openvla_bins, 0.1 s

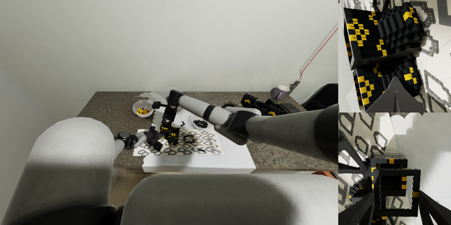R -8 44 736, -22 65 73, 23 -69 69, 54. L -43 142 748, 73 7 68, -38 87 32, 0. Base. Camera 676, -1 -70 -71

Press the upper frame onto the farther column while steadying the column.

121 127 130 129 130 130 38 128 128 128 128 128 128 0 128 128 128
